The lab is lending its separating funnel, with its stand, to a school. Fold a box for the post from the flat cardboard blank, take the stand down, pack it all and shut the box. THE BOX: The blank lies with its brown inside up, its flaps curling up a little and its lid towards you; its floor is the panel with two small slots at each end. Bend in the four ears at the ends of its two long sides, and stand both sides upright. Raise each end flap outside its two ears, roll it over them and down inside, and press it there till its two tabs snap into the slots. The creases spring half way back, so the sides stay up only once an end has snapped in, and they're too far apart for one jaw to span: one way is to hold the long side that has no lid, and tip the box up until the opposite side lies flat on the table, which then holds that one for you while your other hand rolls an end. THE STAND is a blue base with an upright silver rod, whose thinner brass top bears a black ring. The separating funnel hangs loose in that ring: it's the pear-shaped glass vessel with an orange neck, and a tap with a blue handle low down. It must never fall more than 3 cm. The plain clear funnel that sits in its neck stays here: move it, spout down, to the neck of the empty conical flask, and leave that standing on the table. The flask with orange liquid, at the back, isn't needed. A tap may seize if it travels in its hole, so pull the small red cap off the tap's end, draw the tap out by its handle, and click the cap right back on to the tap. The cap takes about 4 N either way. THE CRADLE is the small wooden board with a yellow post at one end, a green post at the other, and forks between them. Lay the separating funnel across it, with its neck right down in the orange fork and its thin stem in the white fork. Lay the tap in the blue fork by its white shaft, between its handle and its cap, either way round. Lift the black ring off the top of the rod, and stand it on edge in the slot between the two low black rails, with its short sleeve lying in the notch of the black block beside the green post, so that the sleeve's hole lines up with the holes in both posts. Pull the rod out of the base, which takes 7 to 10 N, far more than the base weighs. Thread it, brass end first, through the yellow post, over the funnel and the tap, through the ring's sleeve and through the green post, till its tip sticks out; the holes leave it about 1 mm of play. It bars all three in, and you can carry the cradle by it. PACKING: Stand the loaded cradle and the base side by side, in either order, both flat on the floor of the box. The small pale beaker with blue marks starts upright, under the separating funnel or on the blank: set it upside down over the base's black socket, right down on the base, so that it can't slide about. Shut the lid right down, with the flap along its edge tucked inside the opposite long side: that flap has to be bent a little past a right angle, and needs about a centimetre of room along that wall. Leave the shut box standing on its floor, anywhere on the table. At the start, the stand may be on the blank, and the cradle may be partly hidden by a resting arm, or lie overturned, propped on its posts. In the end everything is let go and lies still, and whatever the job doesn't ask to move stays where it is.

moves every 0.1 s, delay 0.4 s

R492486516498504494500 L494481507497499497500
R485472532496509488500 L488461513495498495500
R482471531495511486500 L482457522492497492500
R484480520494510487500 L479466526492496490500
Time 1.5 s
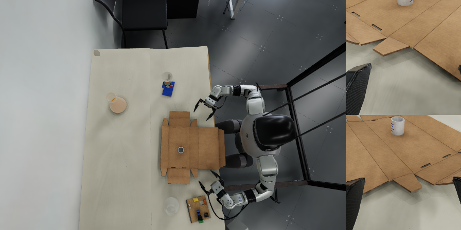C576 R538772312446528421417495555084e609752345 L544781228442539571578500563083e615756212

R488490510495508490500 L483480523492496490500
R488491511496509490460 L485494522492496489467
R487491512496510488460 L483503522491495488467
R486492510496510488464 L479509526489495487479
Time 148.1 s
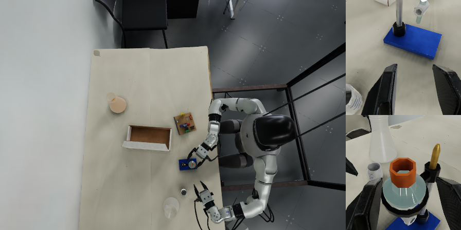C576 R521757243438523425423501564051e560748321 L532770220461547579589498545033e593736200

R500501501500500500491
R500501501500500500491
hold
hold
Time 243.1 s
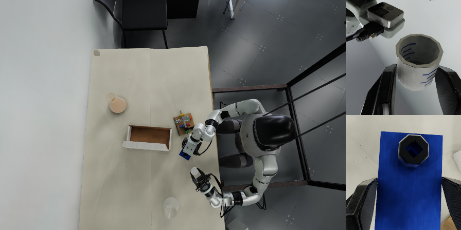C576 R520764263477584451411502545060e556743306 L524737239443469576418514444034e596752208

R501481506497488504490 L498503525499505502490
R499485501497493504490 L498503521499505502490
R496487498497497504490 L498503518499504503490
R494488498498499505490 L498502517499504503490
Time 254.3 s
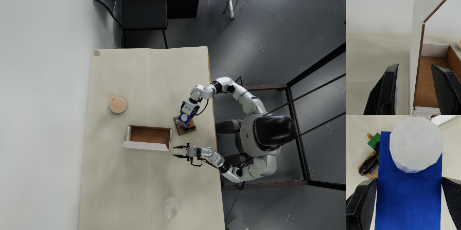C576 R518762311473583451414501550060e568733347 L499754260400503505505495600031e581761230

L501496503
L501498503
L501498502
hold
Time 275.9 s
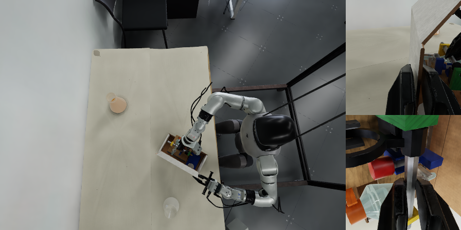C576 R508767264466588467456454423010e549712315 L525753231412502547547493588008e612748205

R496495498
R497495498
R497494498
R497495499
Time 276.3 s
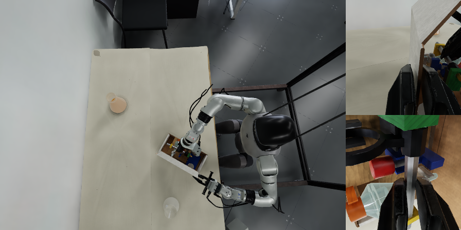C576 R507767262467588466459454422010e549712313 L525753231412502547547493588008e612748205

R497496499
R498497499
R499497500
hold
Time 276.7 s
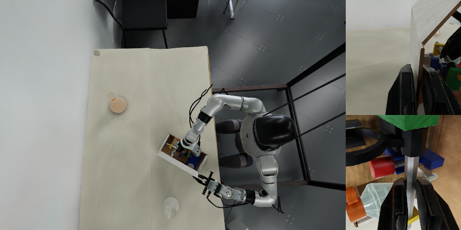C576 R507767262466587465459453422010e549712313 L525753231412502547547493588008e612748205

hold
hold
hold
R498506497
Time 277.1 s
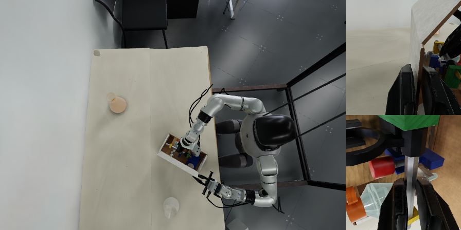C576 R506766261465587465459452422010e549712313 L525753231412502547547493588008e612748205

R497512494
R497518494
R498521498
R498522501
R498522501
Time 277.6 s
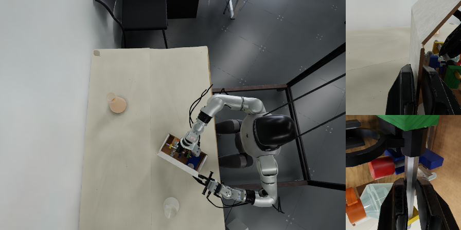C576 R506766261465587465459452422010e549712313 L525753231412502547547493588008e612748205

R499516502
R500514502
R500513502
R500515502
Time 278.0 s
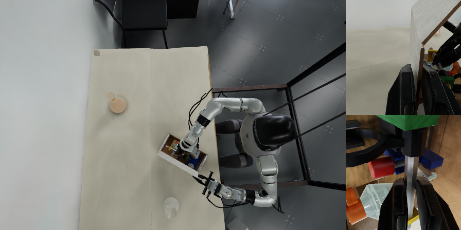C576 R505772259465586464459451423010e548717310 L525753231412502547547493588008e612748205

R500513502
R500512502
R501512502
R501513502
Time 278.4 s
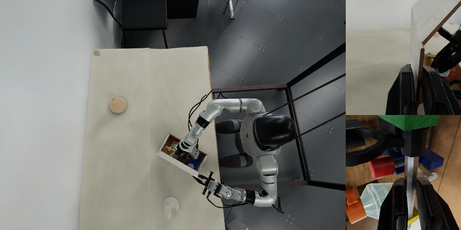C576 R505776258465586464459451423010e549719308 L525753231412502547547493588008e612748205

R502511503
R501508503
R502506503
R502506503
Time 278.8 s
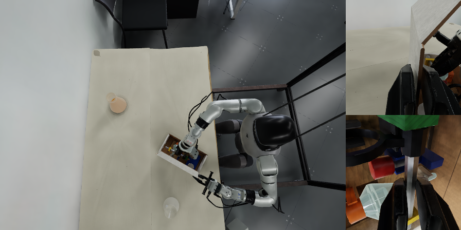C576 R505779258465586464459451423010e549721307 L525753231412502547547493588008e612748205

R502506503
R502506503
R501504502
R501503501
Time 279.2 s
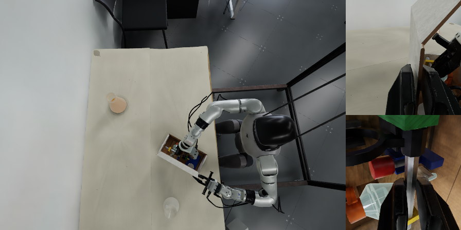C576 R505780258465586464459451423010e549722307 L525753231412502547547493588008e612748205

R501503501
R502503501
R502502501
R502502501
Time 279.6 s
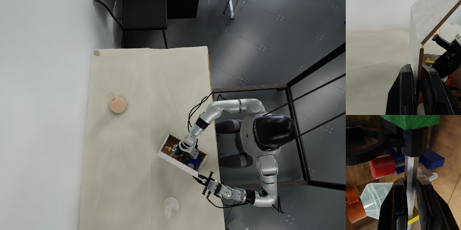C576 R505781258465586464459451423010e549722307 L525753231412502547547493588008e612748205

R502502501
R501502501
hold
R501501501500500499514 L500500500500500500492
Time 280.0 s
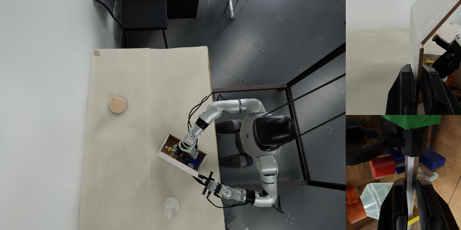C576 R505781258465586464459451423010e549722307 L525753231412502547547493588008e612748205

R501501500500500499510 L500500500500500500492
R500501500500500499508
R498498499
R498498499
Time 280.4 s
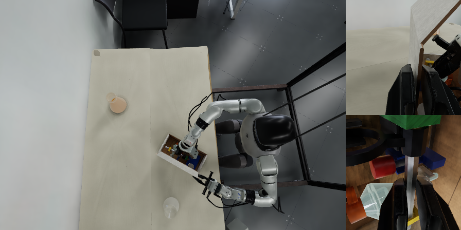C576 R505781258465586464459451423011e549722307 L525753231412502547547493588005e612748205

R499498499
R504485504
R510472510
R513468510498501500500
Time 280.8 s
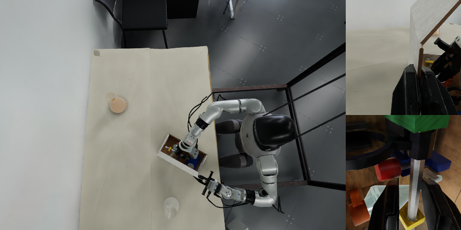C576 R505782259466587465459453422020e549722307 L525753231412502547547493588002e612748205

R517477505494503496500
R516483504491507493500
R513486504487511490500
R512488503485512489500
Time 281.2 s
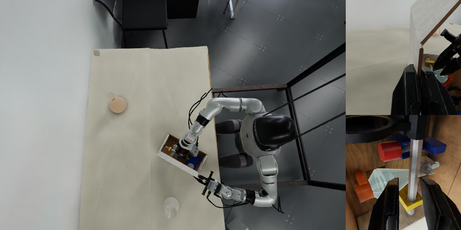C576 R506776263464587466459452423020e548718312 L525753231412502547547493588002e612748205

R511490502484513489480
R511490503483513489480
R511490502483514489492
R511490502483513488500
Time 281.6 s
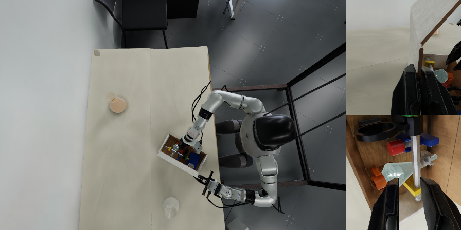C576 R510771266468586461447449432020e549714320 L525753231412502547547493588002e612748205

R510489502483513489500
R510489502483513489500
R510489503483514489500 L503501505493500504498
R511489502483514489500 L506501511487500507498
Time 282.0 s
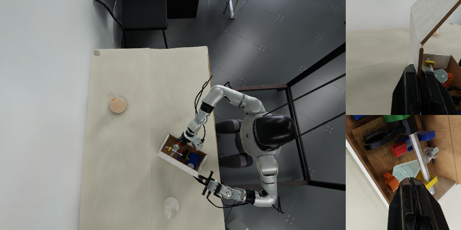C576 R513769269471582451430447453000e551715327 L525753231412502547547493588002e612748205

R510489503483514489500 L508502515482500510498
R510488502483513489500e511508517 L509503516481500511498
R510488503483513489500e512509517 L509504516480500511498
R509486502483513490500 L509505516480500511498
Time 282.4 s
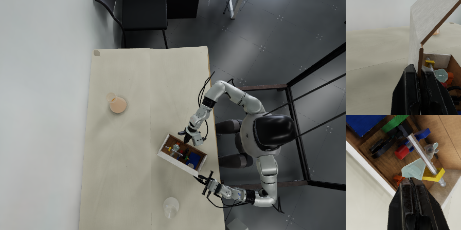C576 R516767272472577442416451476000e554716334 L526753232412502547547498588002e613748205

R508485502483513490500 L509507515480500511498
R509487502483513489500 L509508515481500510498
R510487503483513489500 L508509515481500510498
R510486503483513490500 L508510514481499510498
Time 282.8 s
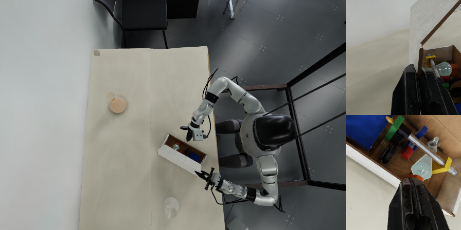C576 R519766276471570434408461500000e559719340 L528754237412501548546523585002e614749206

R510486503483513490500 L508511514480499511498
R509487503482513490500 L508512513480500511498
R509487503482514490500 L508513512480500510498
R509487503482514490500 L507514511481500510498
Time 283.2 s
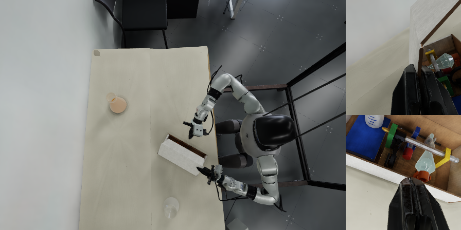C576 R522763279467562428406476522000e563719345 L531756242412501547542548577002e615750206

R506489500488508493500 L507515511481500510498
R504492498493503497500 L507516511481500510498
R495499484497500500500 L506516510480500510498
R488505473 L506516510481500510498
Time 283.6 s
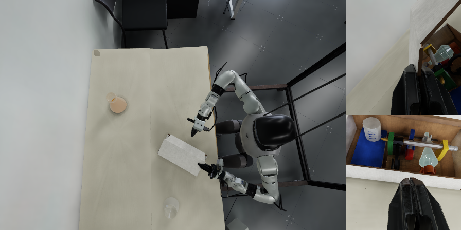C576 R525761282461553424409493542000e568719349 L533759246412501547535569563002e616751208

R488506477 L504512507487500507498
R491511491 L503507504493500503498
R495514497 L501504502
R497518495 L501502502
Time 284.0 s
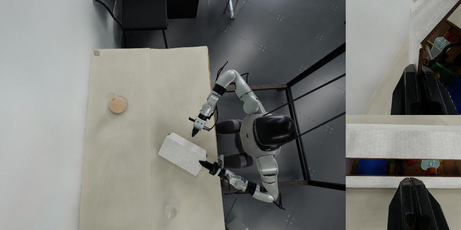C576 R525760278460548422411501546000e569720350 L535764249412501547525585545002e616752209

R498519497 L501502502
R499515499 L501502502
R498511497 L501502502
R498508494 L501501502
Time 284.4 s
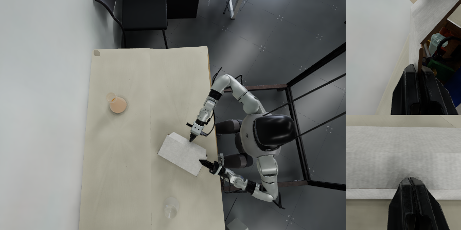C576 R522764274460548422411501546000e564725346 L535765250412501547521590537002e616753209

R498506492 L501501502
R498504492 L501501502
R498502491 L501501501
R498501491
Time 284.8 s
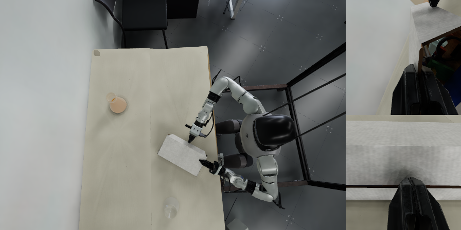C576 R521768273459548422412501547000e563728344 L535766250412501547521590537002e616753209

R498500490
R498500492
R500499494
R501497496
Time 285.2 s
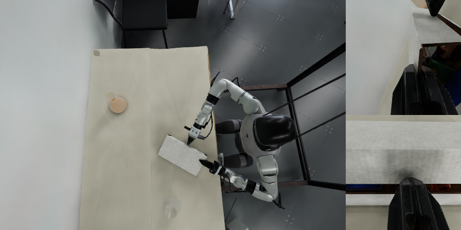C576 R520770271459548422412501547000e561730342 L535766250411501546521590537002e616753210

R501496496
R501496496
R501496496
R501496496
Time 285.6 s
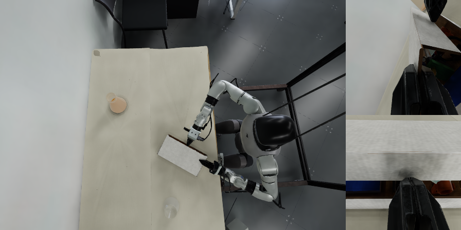C576 R519771269459549423412501547000e560730340 L535766250411501546521590537002e616753210

R501496497
R501496497
R501496497
R500496497
R500497498
R500497498e502504500
R500497498
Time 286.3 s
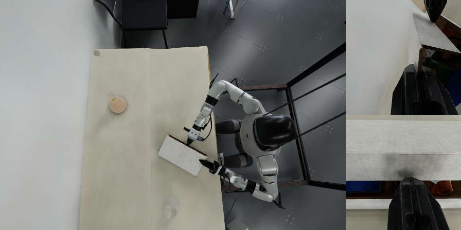C576 R519771269459549423412501547000e560730340 L535766250411501546521590537002e616753210

hold
hold
hold
hold
